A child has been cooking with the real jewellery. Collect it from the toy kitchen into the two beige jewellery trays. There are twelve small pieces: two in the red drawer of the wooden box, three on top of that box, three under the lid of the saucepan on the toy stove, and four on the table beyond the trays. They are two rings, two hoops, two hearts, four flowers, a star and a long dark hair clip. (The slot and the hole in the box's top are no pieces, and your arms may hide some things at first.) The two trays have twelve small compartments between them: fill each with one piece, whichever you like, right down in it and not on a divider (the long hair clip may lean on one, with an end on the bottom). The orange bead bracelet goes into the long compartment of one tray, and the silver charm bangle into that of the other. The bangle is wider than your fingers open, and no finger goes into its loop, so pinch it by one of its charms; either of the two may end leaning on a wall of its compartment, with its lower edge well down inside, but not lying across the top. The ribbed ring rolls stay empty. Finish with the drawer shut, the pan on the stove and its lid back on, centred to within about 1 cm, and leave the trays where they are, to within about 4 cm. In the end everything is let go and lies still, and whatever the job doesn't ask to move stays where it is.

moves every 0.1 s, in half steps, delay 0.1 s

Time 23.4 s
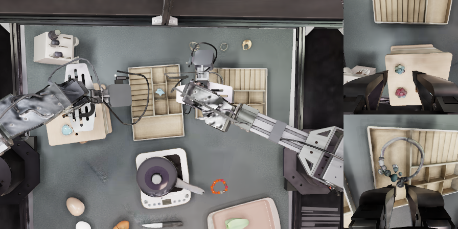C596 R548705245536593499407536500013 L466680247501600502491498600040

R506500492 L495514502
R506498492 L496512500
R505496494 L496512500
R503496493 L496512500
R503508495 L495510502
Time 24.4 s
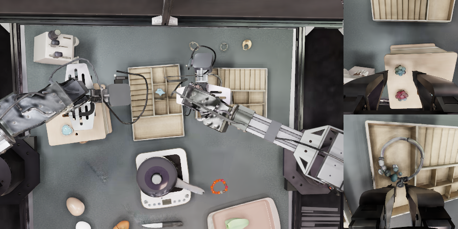C596 R549711244537593500407537500013 L465683247500600501492499600040

R500506500500500500514
R503506499499500497509
R500502500500500500506
hold
hold
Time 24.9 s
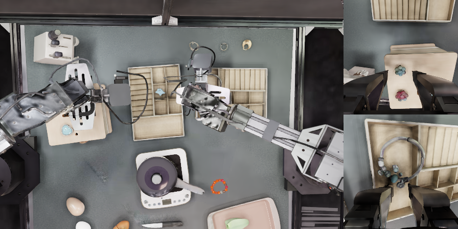C596 R549712244537593500407537500021 L465683247500600501492499600040

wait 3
R497472505
R497448507
R496442522503512504516
R494450535506520510516
R500468547507532512510
R505476554508540515500
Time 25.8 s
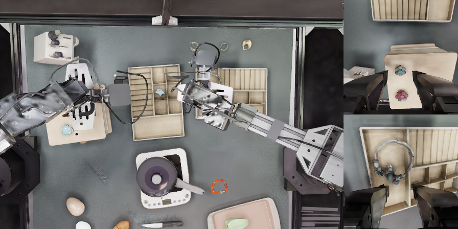C596 R550707245538592498408538504036 L465683247500600501492499600040

R503480557510542516500
R504482560509542518500
R506484561510542516500
R506484561510542516500
R506484561510542516500
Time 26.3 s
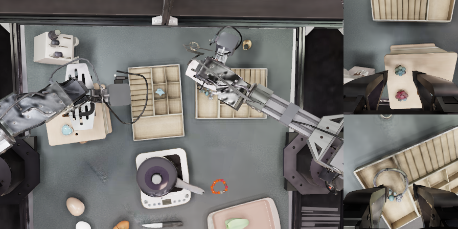C596 R552706255530595493411530534037 L465683247500600501492499600040

R508482562510542516500
R506482561510540516500
R508480562510540516500
R506480561510542516500
R506480565512542517500
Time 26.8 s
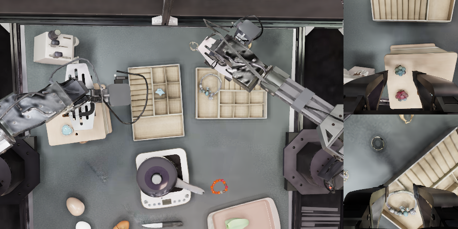C596 R555706267519598491426520564037 L465683247500600501492499600040

R506480565512542517500
R506480565513542515500
R506480561513540515500
R506480561513540515500
R505484554511536514500
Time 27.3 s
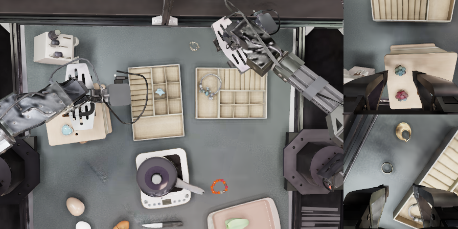C596 R558706278510599493449511586037 L465683247500600501492499600040

R508492548509532513500
R503490535508520511500
R503500521505508507500
R502506510
R505512507
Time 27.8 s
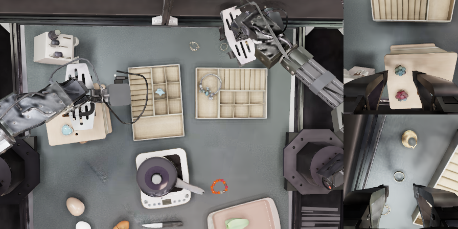C596 R559706284503600497464504593037 L465683247500600501492499600040

R506514505
R508514506
R508516506
R509520504
R509516504
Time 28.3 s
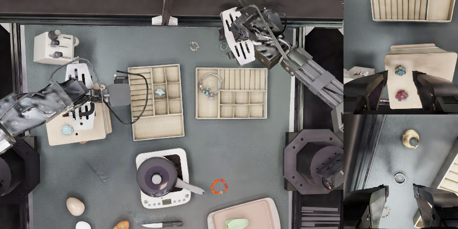C596 R559709284502600498464502593037 L465683247500600501492499600040

R508512506
R508508506
R507506503
R506504505
R505504504
R504504502
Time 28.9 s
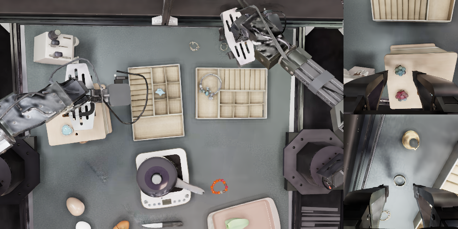C596 R560710284502600498464503593037 L465683247500600501492499600040

hold
hold
hold
R501514503 L500516500
R501530503 L497530501499502502500
R502534501 L498534499
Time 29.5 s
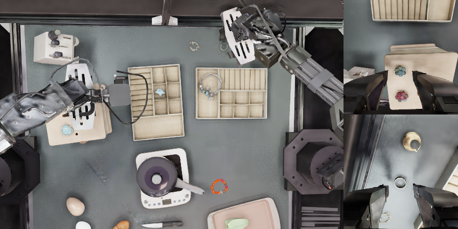C596 R560712285502600498464503593037 L465684247500600501492499600040

R503528499 L498528499
R501514498 L500516500
R503508499 L500510500
R502508496498502499462 L498506499500500500460
R503508499499502497462 L498506499498500499460
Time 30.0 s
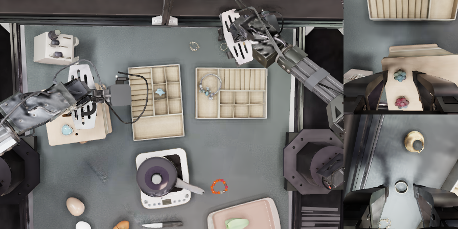C596 R560715285501600499464502593030 L465688247499600501493499600033

R503508495499500497477 L500502500500500500474
R503508493497500496480 L500502500500500500486
R503508493497500496480 L500502500500500500486
R503510493497500496480 L500502500500500500486
R503508495
R503510493
R503510493
R503508493
R503486493 L500486500
R503462495 L500470500
R501440498 L500456500
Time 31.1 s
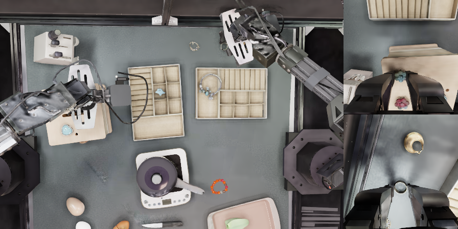C596 R560715285502600498464502593021 L465688247500600501493499600016

R493420505 L505444504
R489434510506500505490 L506456505
R489456510506500505490 L505470507
R491472509505500503490 L506480505
R491474509505500503490 L506484505
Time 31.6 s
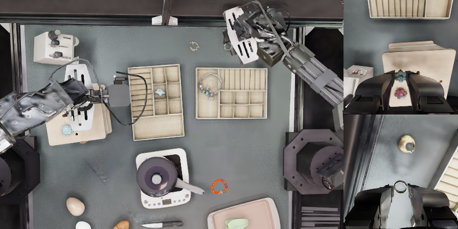C596 R561708284504600495465506593021 L464683246498600499493501600016

R491476509505500503490 L506484505
R489476508506500505490 L505488504
R493482505 L503492504
R496490505 L502496501
R497496501
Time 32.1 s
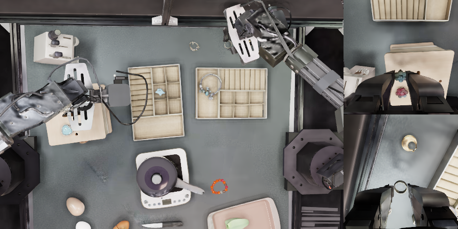C596 R561705285502600497464503593021 L465681247500600501493499600016

hold
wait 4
R502500492500494500490 L527510495
R503500484498488499490 L552518489
R509502473498480499490 L574526485
R512506461497474496490 L582532482
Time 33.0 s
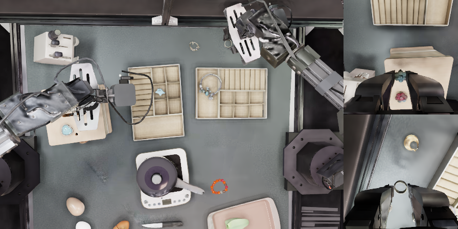C596 R560703285501600499461502592021 L470682246500600501492499600016

R515506460499474497490 L577530484
R514506458497472496490 L578532486
R518506458497470496490 L580534485
R517506460497470496490 L576532486
R516506457498470499490 L576532486
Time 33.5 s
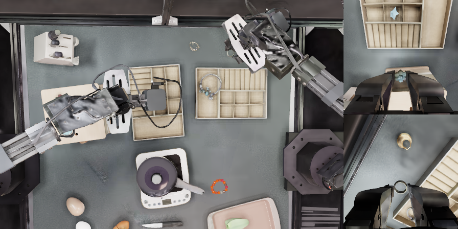C596 R562702278502600499443502582021 L486688244499600501493499600016

R516508457499470497490 L578532486
R516508459497472496490 L574530485
R516508457497470496490 L576530486
R519508456497470496490 L577532484
R518508458497472496490 L572530484
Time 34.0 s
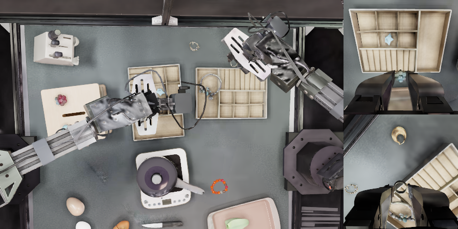C596 R564702271501600499428501569021 L500694242499600501493499600016

R519510451497466496490 L570536483
R522508446497460496490 L568544484
R522508442497458496490 L541552484
R524508441495458496490 L512556484
R524510441497458496490 L500536491
